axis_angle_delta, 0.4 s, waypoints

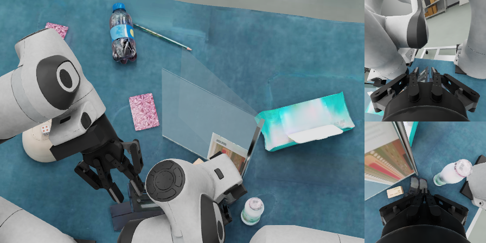R 162 -94 31, 14 -33 -93, -83 -56 7, 1. L 135 92 178, -63 -51 -59, -30 86 -42, 36. Camera -113 -34 1219, 35 3 -93, 8 -100 0

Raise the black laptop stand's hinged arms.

right position: -0.7 0.2 0.5; rotation: -0.27 0.96 0.01 3.4; gripper: 0.0
left position: -0.3 0.6 0.5; rotation: 0.48 -0.87 -0.10 1.2; gripper: 3.6
